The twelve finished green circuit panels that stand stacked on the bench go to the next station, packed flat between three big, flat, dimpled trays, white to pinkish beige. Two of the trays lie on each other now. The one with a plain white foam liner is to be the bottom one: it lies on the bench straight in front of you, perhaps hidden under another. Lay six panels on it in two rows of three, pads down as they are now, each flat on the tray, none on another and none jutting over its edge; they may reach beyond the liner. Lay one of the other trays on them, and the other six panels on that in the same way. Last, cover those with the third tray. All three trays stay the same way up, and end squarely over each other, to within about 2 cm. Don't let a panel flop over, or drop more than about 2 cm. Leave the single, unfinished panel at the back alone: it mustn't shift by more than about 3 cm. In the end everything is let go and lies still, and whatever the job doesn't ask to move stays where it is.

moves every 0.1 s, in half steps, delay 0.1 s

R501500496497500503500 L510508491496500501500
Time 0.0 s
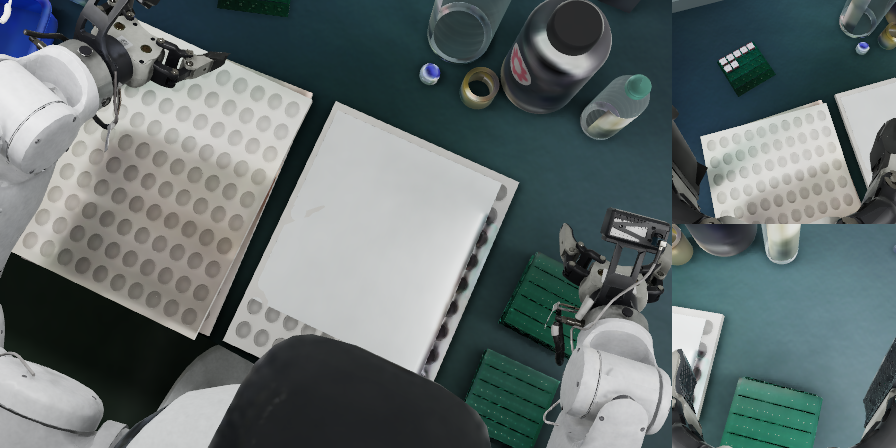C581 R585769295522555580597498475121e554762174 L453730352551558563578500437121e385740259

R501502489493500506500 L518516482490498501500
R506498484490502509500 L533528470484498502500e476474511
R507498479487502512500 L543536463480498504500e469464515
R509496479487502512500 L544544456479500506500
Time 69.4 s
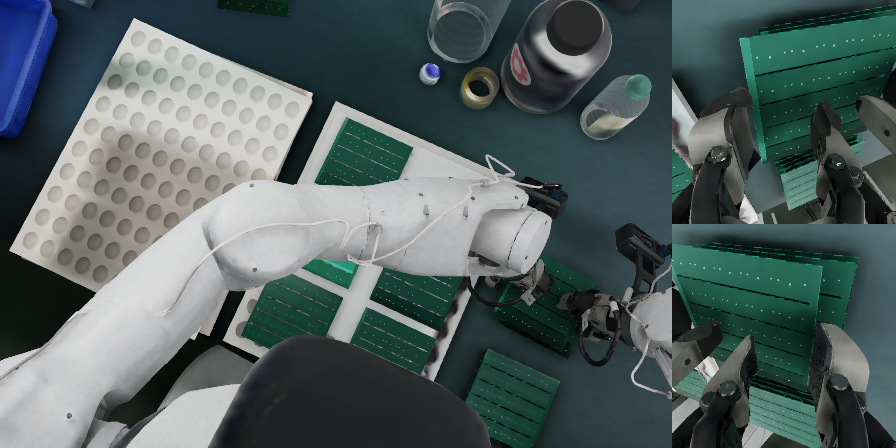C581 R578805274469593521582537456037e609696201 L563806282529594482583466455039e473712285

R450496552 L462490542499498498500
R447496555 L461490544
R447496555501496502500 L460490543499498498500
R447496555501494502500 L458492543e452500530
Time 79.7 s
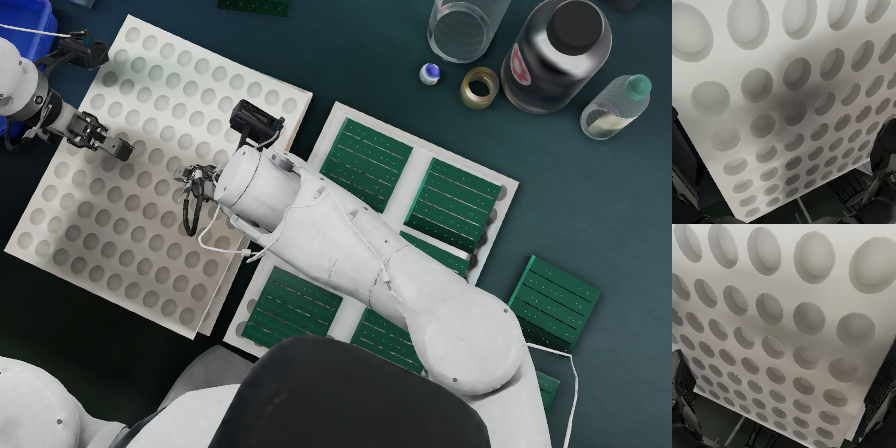C581 R450800313464591522582542462122e533714254 L410800331536591481583460462121e374693282

R492486502 L515490502
R492492500 L514496498
R492494500 L514496498
R492494500 L515496500
R492494500 L515496500
R492494500 L515496500
R492494500 L515496500
R503494495 L526496495
R512492492 L537496492
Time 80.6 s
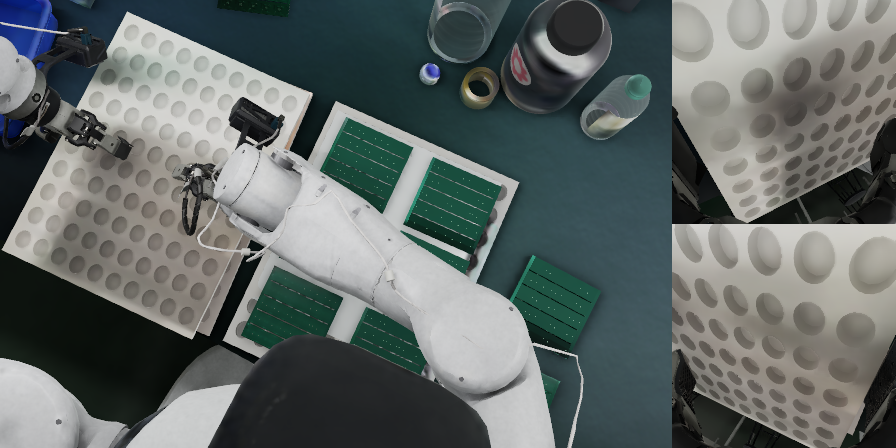C581 R450799313464591522582542462122e535713254 L410799331536591481583460462121e373692281

R529492485 L552494485
R538492481 L563494480
R550492478 L574494475
R555492474 L578494474
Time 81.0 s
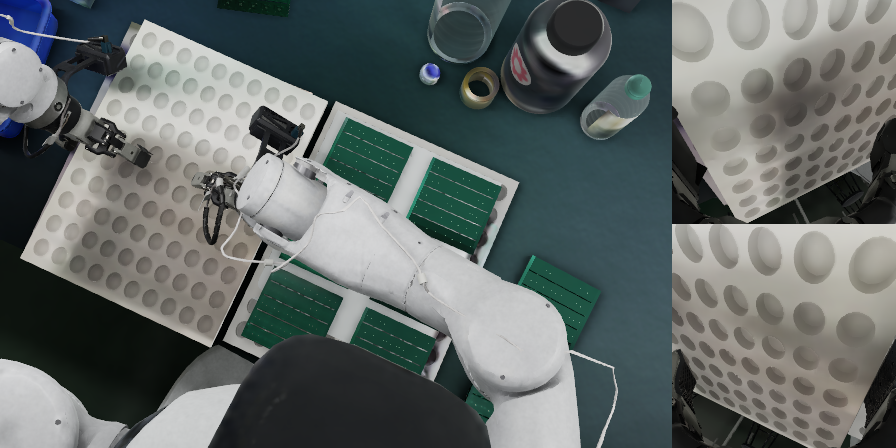C581 R460799309464591522582542462122e546713254 L420800327536592481584460462121e373692281

R557492473 L580492473
R557492473e568474491 L582494473
R559492473e564468490 L582494473
R561492474 L583492470501502496500
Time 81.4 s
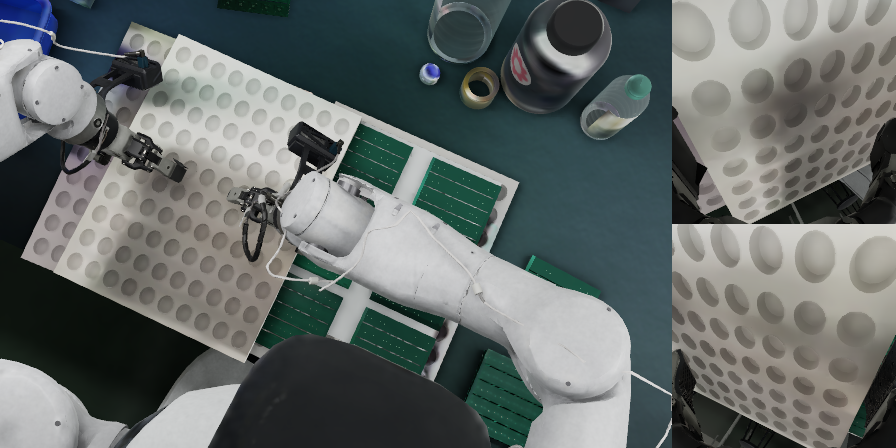C581 R473799303463590522582543462122e560710252 L433800321536592481584460462121e374692282

R561494474 L583492470
R561494474501498504500 L583492470
R561494474 L582492468
R561494474 L581494469
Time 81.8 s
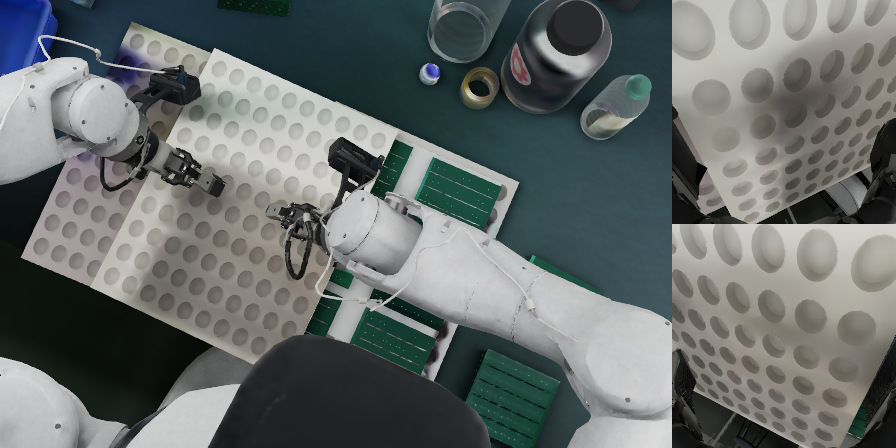C581 R486799298462590522582543463122e573706247 L447799316536592482584460463121e377693285

R559494473e549474476 L580494467
R559494473e548472472 L580494467
R559492473 L579494465
R559494475 L579494465
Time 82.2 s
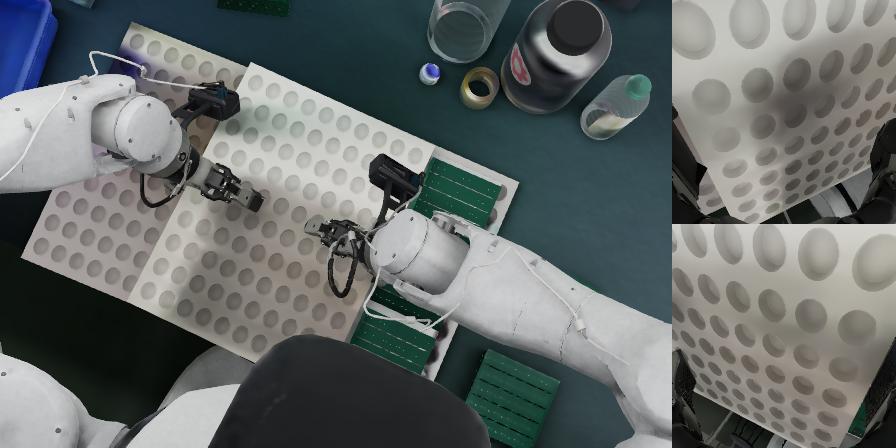C581 R498799293462590521582543463122e582702242 L458799311536592482584460463121e381694289

R559494475 L579494465
R559494475 L579494465
R559492473501498502500 L579494465
R559492473 L579492465e537526519
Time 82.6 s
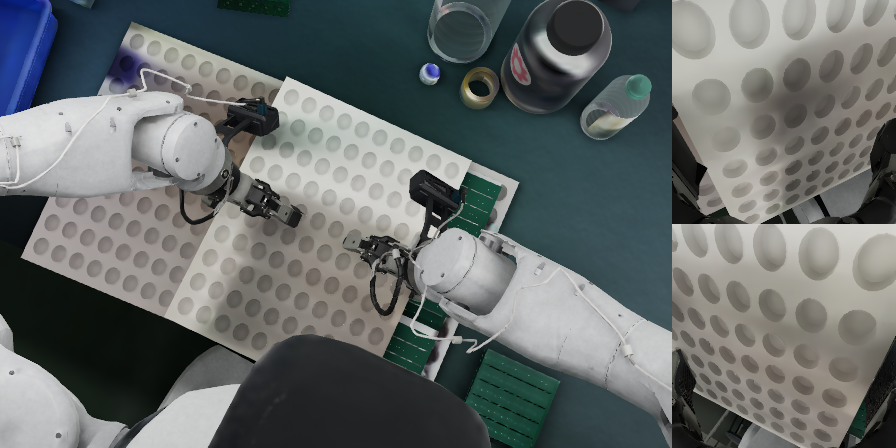C581 R513799287462590521582543463122e592698233 L474800305536592482584460463121e388697294

R559494475 L577494465e538528518
R552496477 L572496467
R533496484 L551494475
R522504490e516506477 L540502480
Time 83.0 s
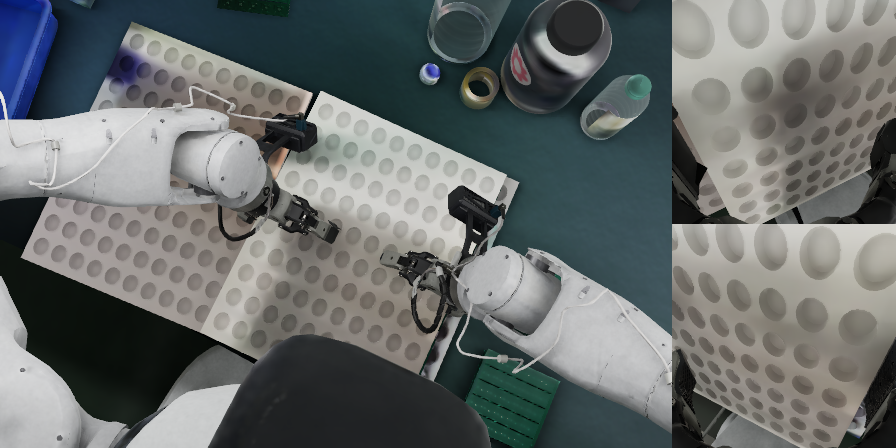C581 R525799282462590521582543463122e598695226 L485800300536591482583460463121e395701297

R518510491e513510480 L537510483
R514510490 L533510484
R505512496 L524510491
R498514501 L517512493
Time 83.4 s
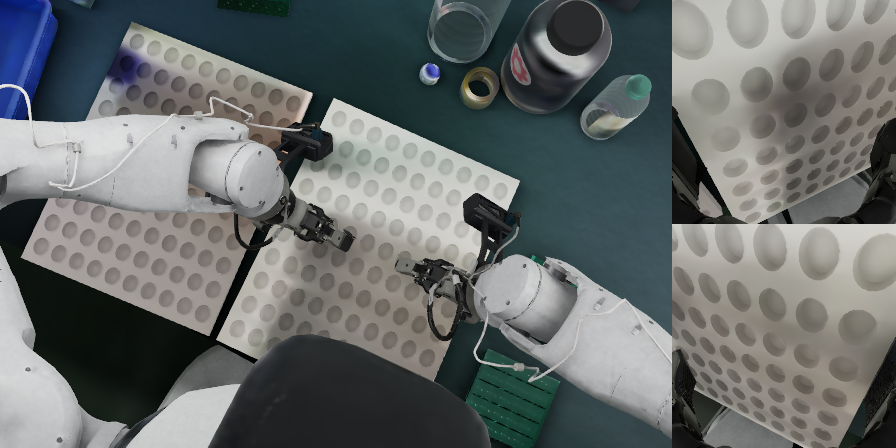C581 R528801280462590521582543463122e600696223 L489802298536591482583460462121e398703298

R494510500 L513508494
R495502497 L507500496
R499500496 L501498498
R505498495 L498498501
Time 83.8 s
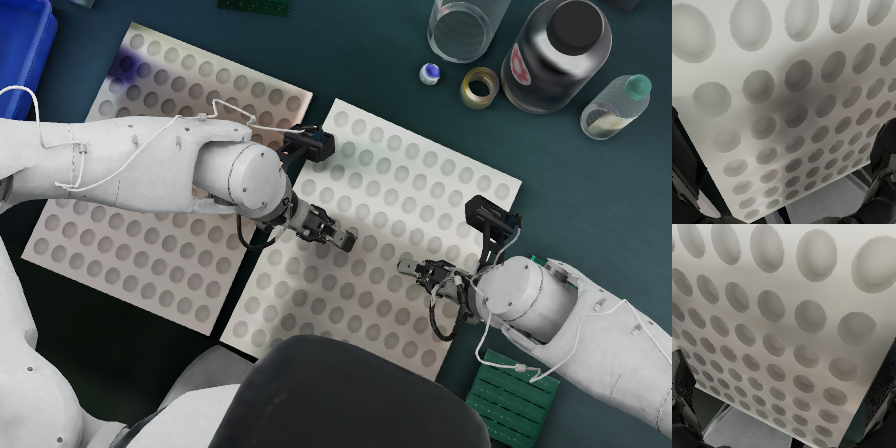C581 R529803280462590521582543463122e600697223 L489804299537591482583459462121e399704298

R509498493 L494496502
R510496493 L489496505
R507496496 L493496504
L499498502
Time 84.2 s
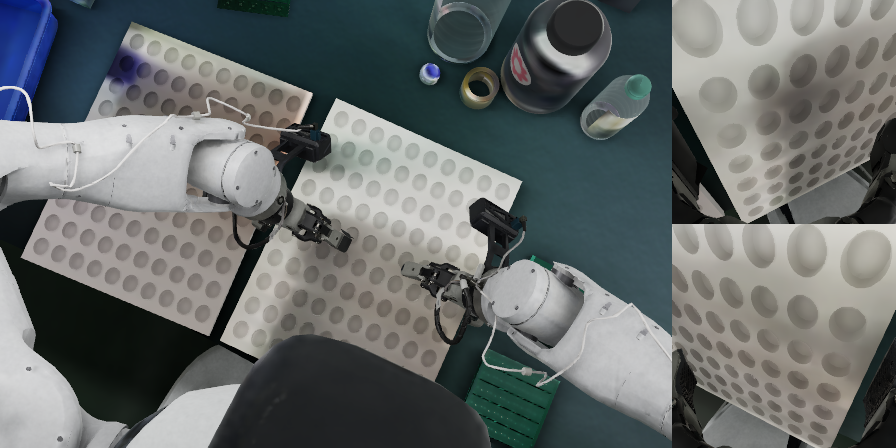C581 R530803279461590521582544464121e601697222 L488804299537591481583458462121e398704298

hold
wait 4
R500486500 L501484502
R500472500 L501470502
R510462499 L518462499
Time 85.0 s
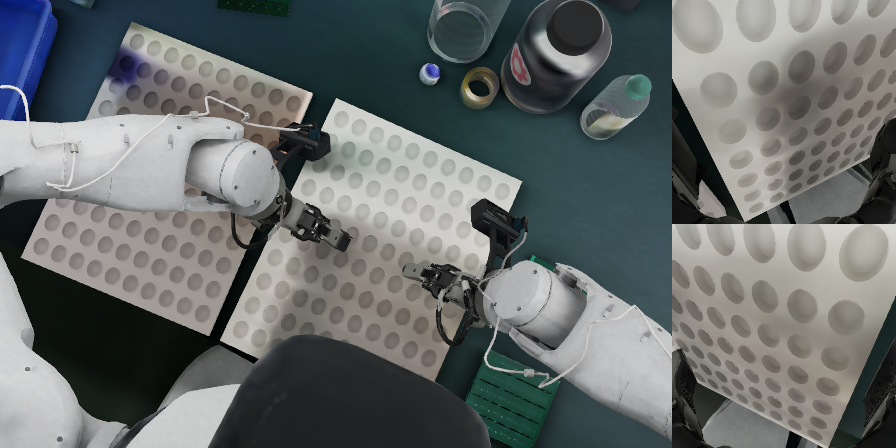C581 R531801279461590521582544464121e602695221 L488802299537591481582458462121e398703298

R522460498 L536458494
R538476495501502498489 L556474486500502500490
R545494491501504496489 L567492481501502502490
R548502486499504498484 L571500480501502502484
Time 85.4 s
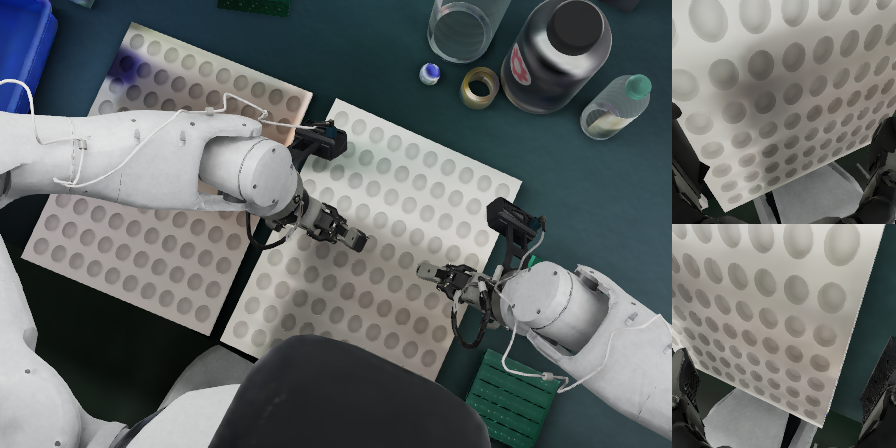C581 R536795278462590522582543463114e604691216 L495796297536591482583459462115e402702300

R547502489499502498489 L571502480500502500489
R549504490499502498485 L572502482500502500484
R552504492499504498489 L569504480501502502489
R554504491499504498485 L569504480501502502485
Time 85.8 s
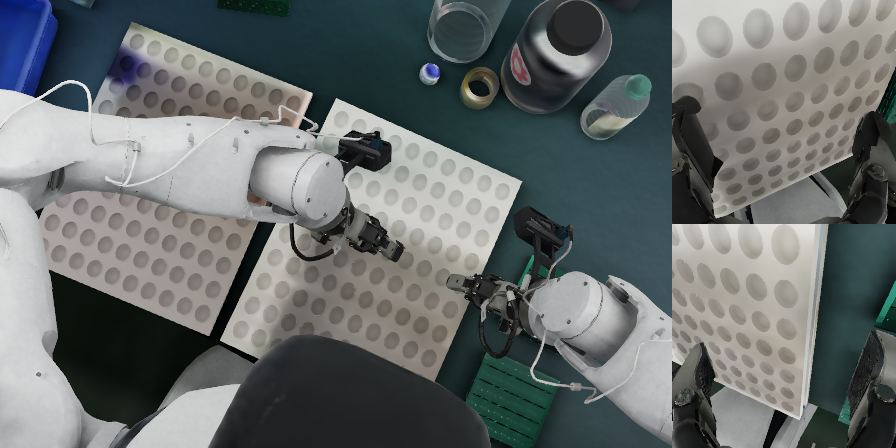C581 R545796275463590522582543462095e606690210 L509796294535592482583460460096e414706303

R552502492499504498489 L571502480500502500490
R552502493499504496484 L572502482500502500485
R552504493499504498489 L569502480501502502489
R552504492499504498485e508504471 L569502480501502502484
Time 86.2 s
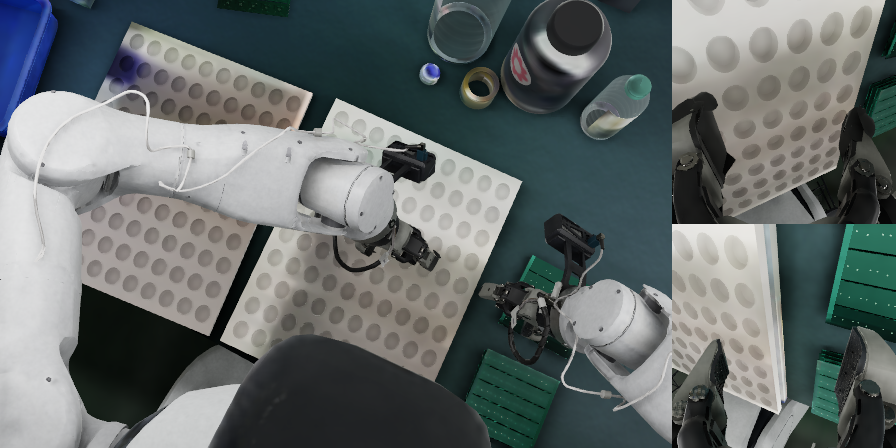C581 R556796273464591522582541461074e608689204 L525797290534592482583462458075e430709303

R554504491499504496489 L571502478500502500489
R550502492499504498484 L571504478499502502484
R552502492499504498489 L569504478499502502489
R554504491499504498484 L569502480501502502485
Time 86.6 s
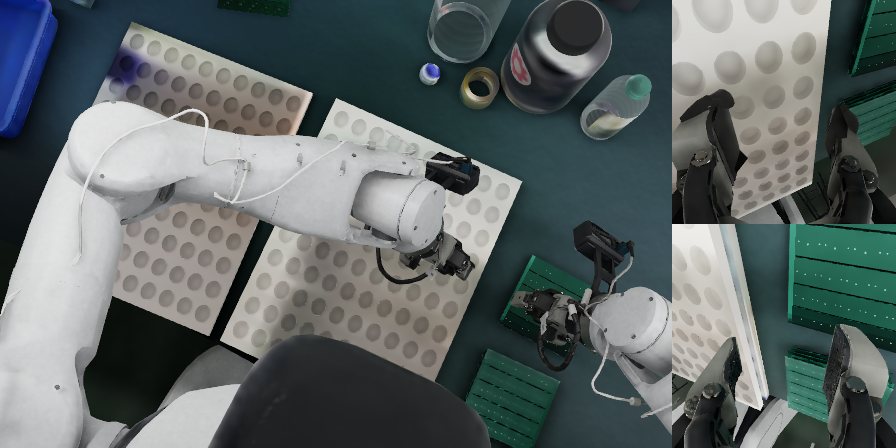C581 R566797270466592521582540459055e609689199 L539798286532593481582463457056e444711300

R552504492499502498489 L569502480501502502490e575492479
R554506491499504498485 L571502478501502502485e576492474
R552506493499504498489 L565506486502502501489
R534506496499502498494 L540504488500500500493
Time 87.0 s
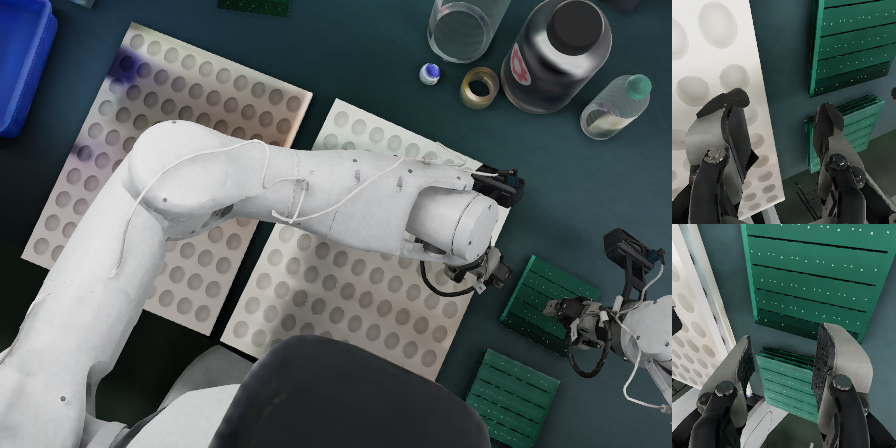C581 R574798268467592521582539458039e610689196 L551798282531593481582464456040e457711296

R526508497 L533510491
R526512495499502498500 L533514491
R527514494 L533512484501502502500
R521512494 L526512490e537496477
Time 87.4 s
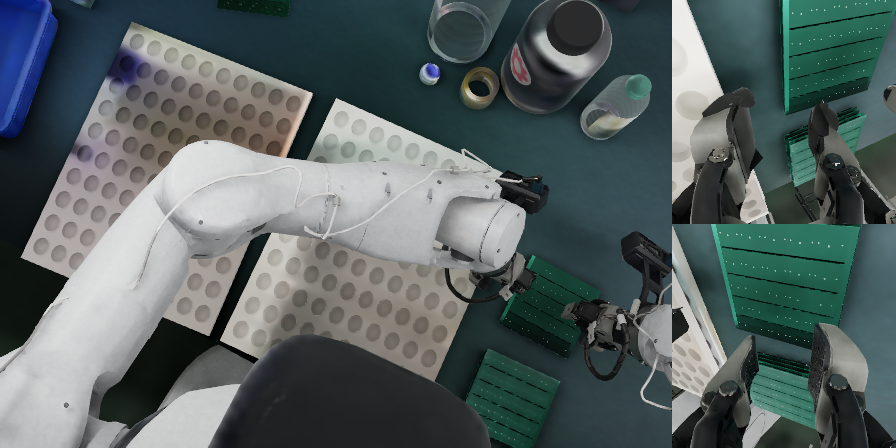C581 R580800268468592522582538457036e610690195 L559800280531593482582464455036e465711291

R517512495 L523512492
R515512496 L516510498
R512512497 L513508494
R510510497 L510508493
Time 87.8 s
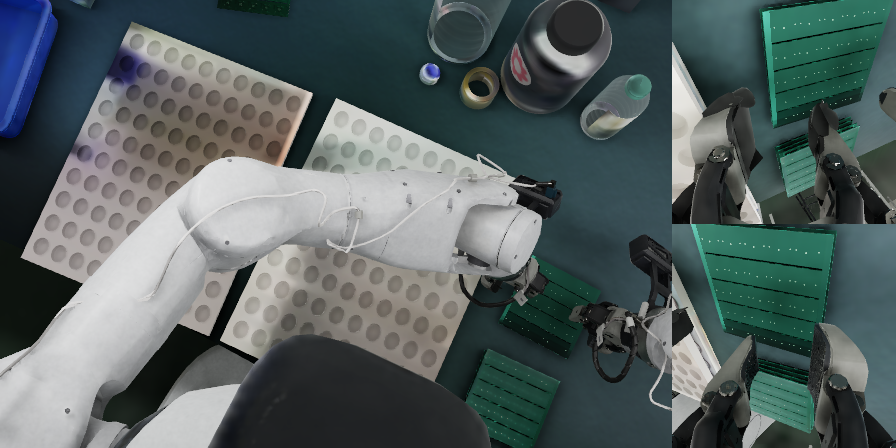C581 R583801267468592522582538457036e610690195 L563802280531593482582464455036e470711288

R510510497 L510508493
R510510499 L510510493
R508510498499502498500 L510510493
R504506499 L505506495
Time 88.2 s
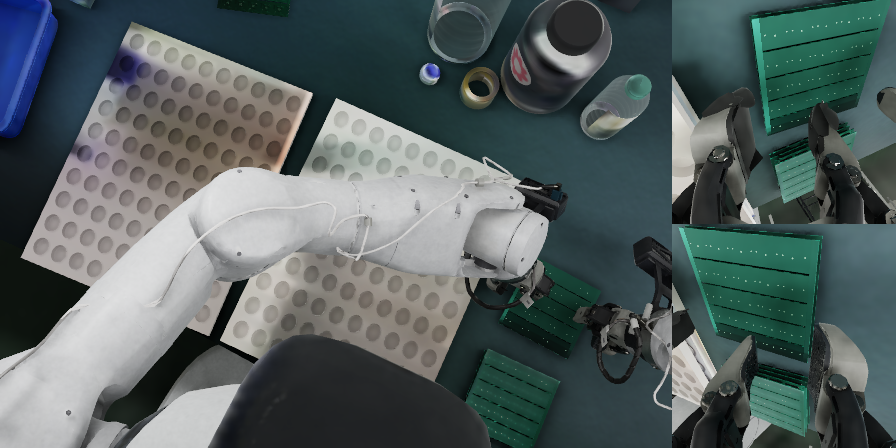C581 R585803267469592522581538456036e610691195 L565803279531593482582464455036e472712285

L501502496
L499502496
L499502496
L499502496
L499502496
hold
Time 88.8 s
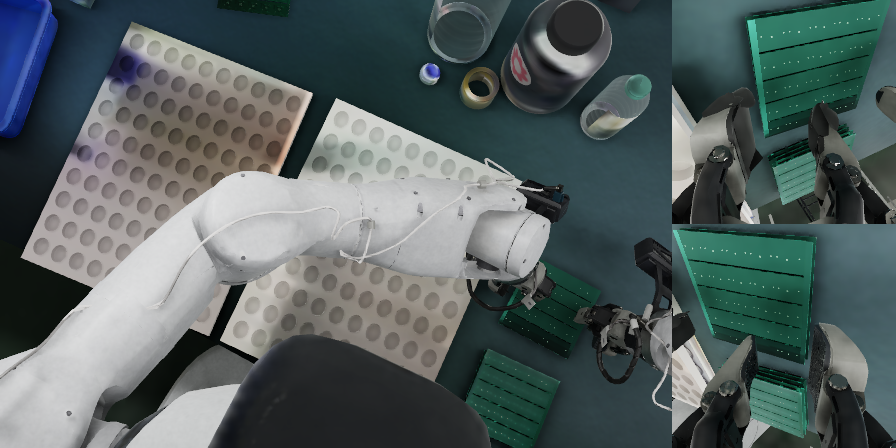C581 R585803267469593522581538456036e610691196 L565803278531593482582464455036e473713284

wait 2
R499510502500498500500 L502512499
R497522503 L501522498
R497528503500496500500 L501528496
R497528503 L501530496
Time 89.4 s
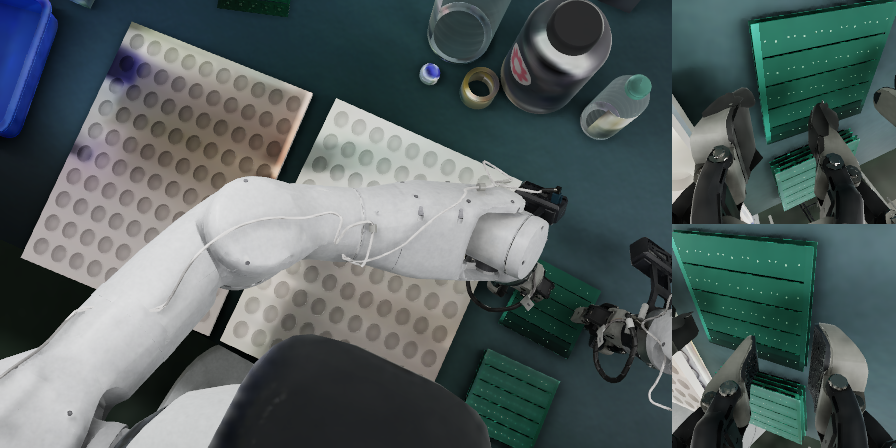C581 R584806267469593522582538457036e610692197 L565806278531593482582464455036e474714283

R499520504 L501522496
R501512502 L499514496
R497504505 L507504496
R492502509 L510502493
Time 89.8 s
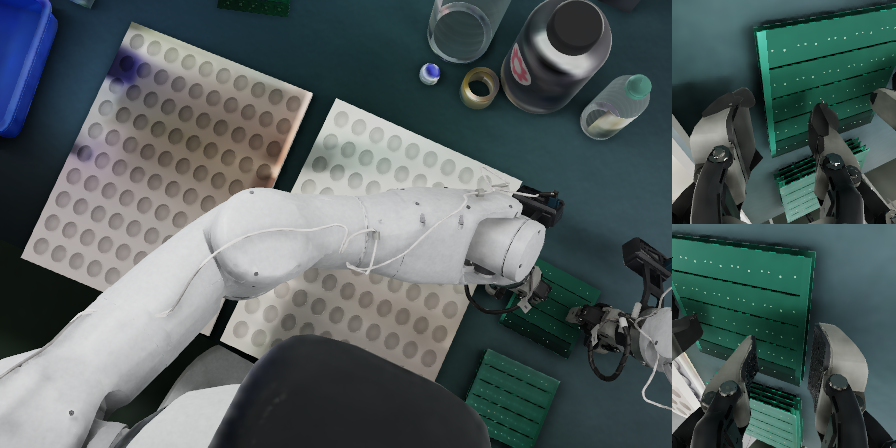C581 R584810267469593521582538458036e609694200 L566810278530594482582465455036e475716280

R488500510 L514498490
R488498508 L512500492
R493494504 L507496496
R492490502 L505490495
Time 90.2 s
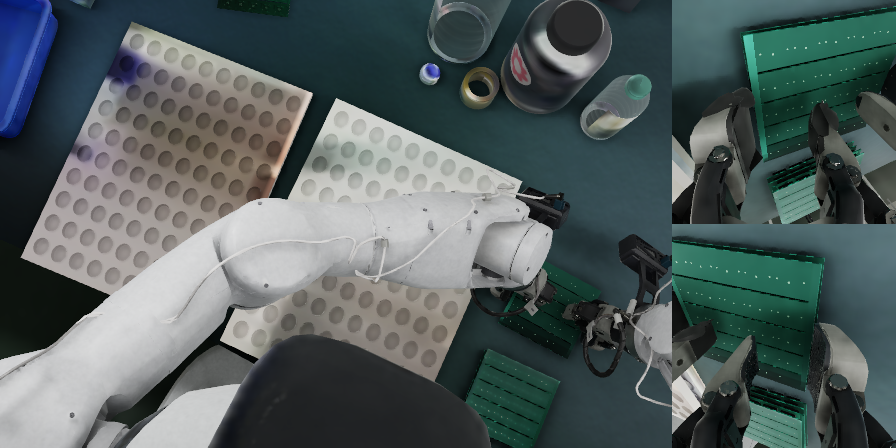C581 R583810268470593521583537457036e609694201 L567810277530594482582465455036e477716279

R491474505 L507474494
R493460504 L509458493e490492515
R493452506 L509450495e489488520
R491452505 L510448491
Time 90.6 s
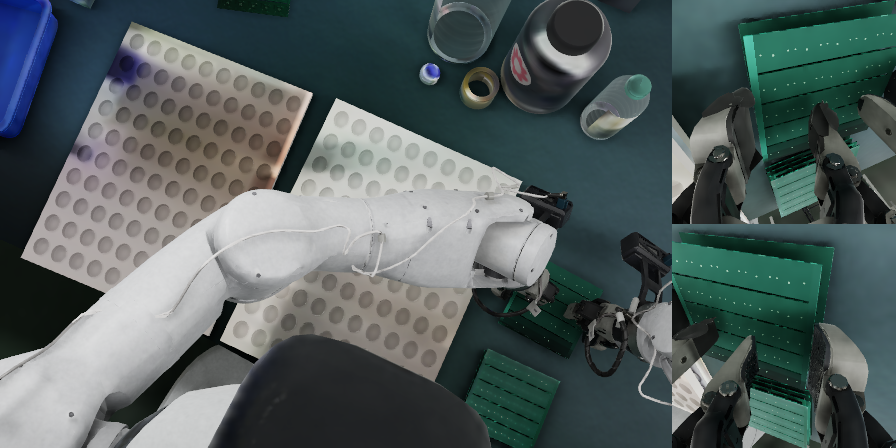C581 R582805268470593521583536457036e610692199 L567806277529594483583466455036e476715281

R491468507 L510466493
R493484506 L510482493
R492494502 L510490491
R490494503 L508492491
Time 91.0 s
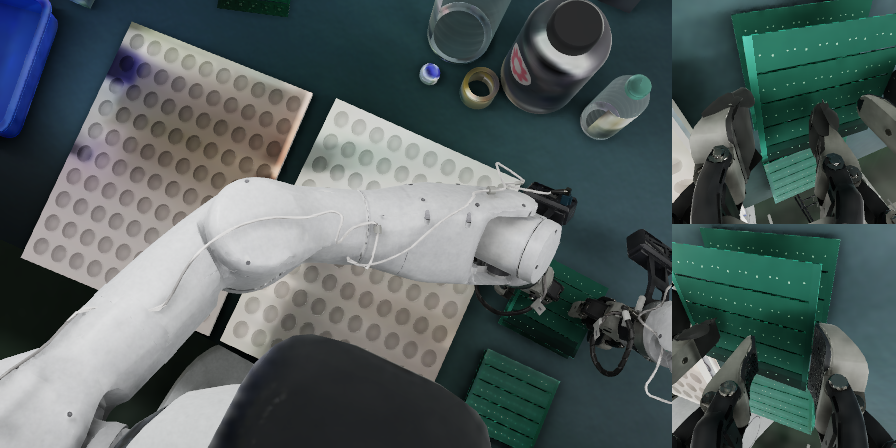C581 R582801269470593521583536457036e610690197 L567802277529594483583466455036e474713284

R490494503 L508492491
R490496503 L508492491
R492496502 L508492491
R492496502 L508492491
R482496503 L499492490
R471496502 L489492491
R454494501 L472492489
R442494502 L460490491
R430494501 L447492490498500499500
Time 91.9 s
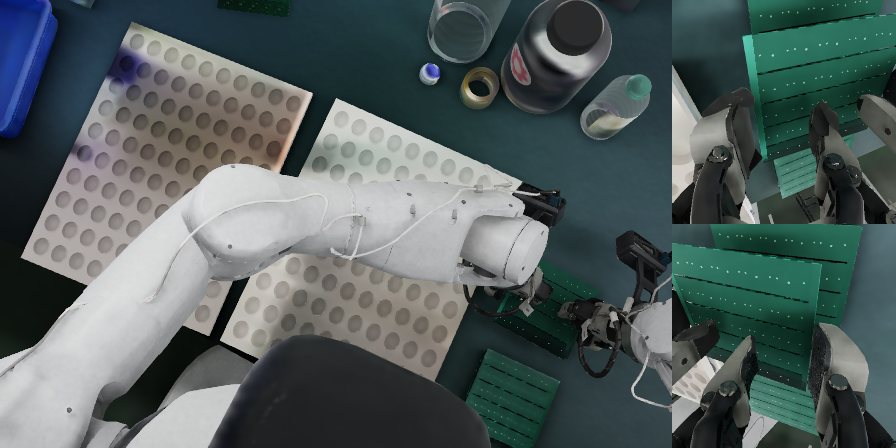C581 R576801268470593521582536457036e610690198 L561801277530594483583466455036e467714288

R423496501501496502500 L440492488
R421496500499494504500 L438494486
R421496500501494504500 L438494486497500497500
R421496500 L438492486
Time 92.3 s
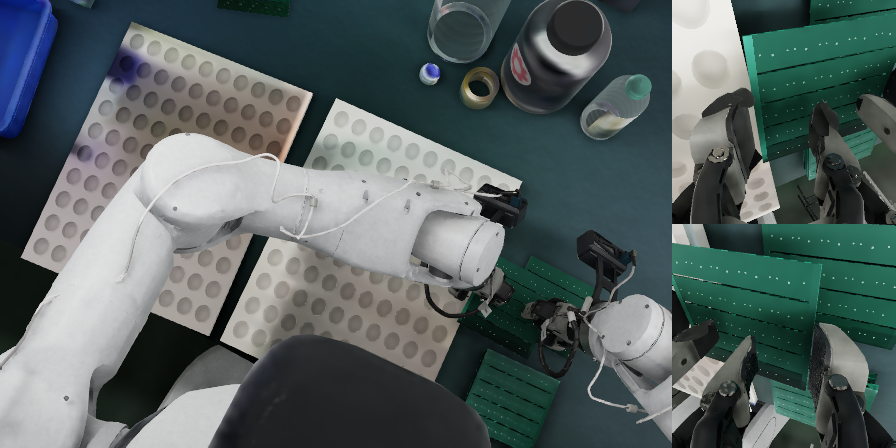C581 R563801268470593520583536458036e609690201 L547801277530594484583466456036e455714296

R418496498 L435492485e444482529
R420494498 L438492486498500499500e447476526
R419494500 L437492491
R419494500 L437494489
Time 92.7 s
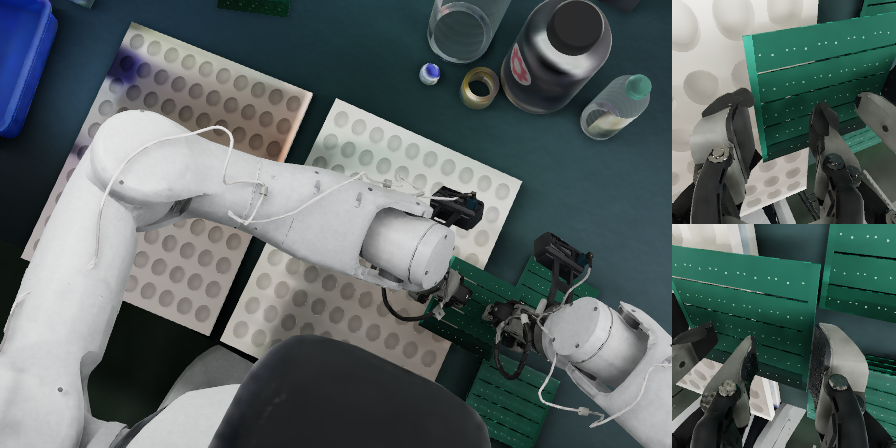C581 R550801267470593520583536458036e608692205 L535801276530594484584466457036e443712300

R419494500501494504500 L437494489498500499500
R419494500501494504500 L436494487
R419494500e486528531 L436496487e448472513
R418494498e484530532 L436496487497500497500e449468510
